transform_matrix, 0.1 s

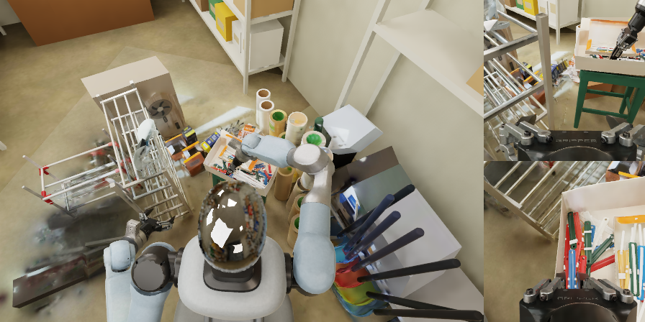R 579 71 472, 4 40 -92, 90 -41 -14, 18. L 299 322 580, 79 -23 -57, -28 -96 1, 104. Camera -172 -21 1708, 56 2 -83, 5 -100 1
right matrix: 0.427 0.904 0.038 0.579 0.824 -0.406 0.396 0.071 0.373 -0.138 -0.918 0.472; gripper: 0.018
left matrix: 0.552 -0.275 0.787 0.299 -0.153 -0.961 -0.229 0.322 0.820 0.006 -0.573 0.580; gripper: 0.104

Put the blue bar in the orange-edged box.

right matrix: 0.426 0.904 0.037 0.579 0.825 -0.405 0.395 0.073 0.372 -0.137 -0.918 0.465; gripper: 0.019
